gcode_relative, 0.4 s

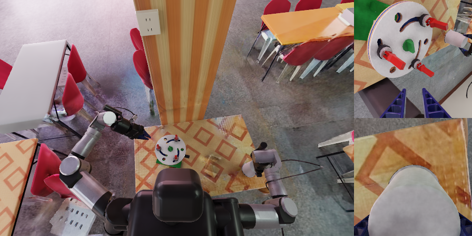R 274 -560 151, 0 -26 -96, -100 0 0, 88. L 401 162 396, -5 -68 -73, 17 -73 66, 22. Camera 37 -32 1314, 48 2 -88, 0 -100 -2

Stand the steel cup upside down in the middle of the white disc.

T1 G91 G1 X6.9 Y32.4 Z26.5 A0.6 B-0.2 C7.1 S47.2
T2 G91 G1 X0.0 Y0.0 Z0.0 A0.0 B0.0 C0.0 S22.4
